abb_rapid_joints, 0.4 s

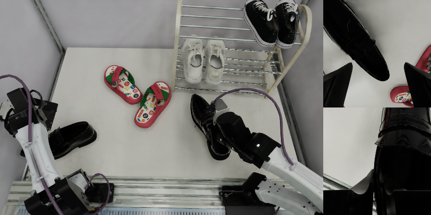R joints 44 49 39 -35 10 18, 192 -148 157, 63 37 -69, 41 -91 -11, 7. L joints 32 59 56 -53 -8 -48, 213 443 192, 40 40 -83, 92 -19 35, 87. Camera -170 26 975, 50 1 -86, 2 -100 0
T_ROB_R: MoveAbsJ [43.5,48.5,38.7,-34.6,10.0,18.3], vmax, fine, tool0;
T_ROB_R: g_MoveTo 7.3;
T_ROB_L: MoveAbsJ [32.3,59.3,56.3,-53.5,-8.4,-47.9], vmax, fine, tool0;
T_ROB_L: g_MoveTo 86.6;

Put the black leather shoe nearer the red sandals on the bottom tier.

T_ROB_R: MoveAbsJ [26.9,37.9,30.8,-30.0,-0.3,8.3], vmax, fine, tool0;
T_ROB_R: g_MoveTo 0.0;
T_ROB_L: MoveAbsJ [34.5,61.1,53.9,-54.0,-8.1,-54.0], vmax, fine, tool0;
